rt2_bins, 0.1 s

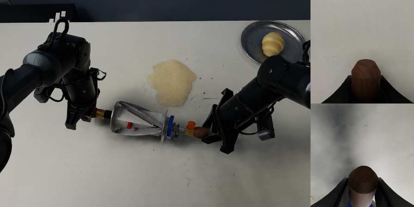R 312 -106 62, -10 45 -89, -96 20 21, 28. L 380 188 45, -7 4 -100, 97 -22 -7, 27. Camera 66 22 640, 49 -1 -87, -1 -100 0

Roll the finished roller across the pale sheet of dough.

0 133 125 131 127 124 129 255 132 125 131 128 124 130 255
